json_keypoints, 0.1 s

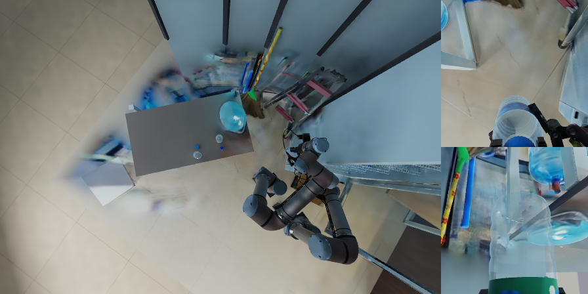R 198 408 231, 2 93 -36, -100 2 0, 53. L 197 403 310, 0 0 -100, 82 -58 0, 30. Camera -272 614 1488, 6 9 -99, 82 -58 0
{"right": {"points": [196.0, 296.5, 273.7, 234.6, 407.8, 230.4, 161.2, 409.1, 230.6]}, "left": {"points": [196.7, 403.6, 430.2, 217.4, 388.8, 310.3, 176.7, 417.7, 310.1]}}

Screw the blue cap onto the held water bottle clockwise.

{"right": {"points": [196.2, 296.6, 272.0, 215.0, 408.1, 228.4, 180.9, 408.8, 228.6]}, "left": {"points": [196.7, 403.6, 434.4, 226.0, 383.0, 314.6, 168.2, 423.5, 314.3]}}
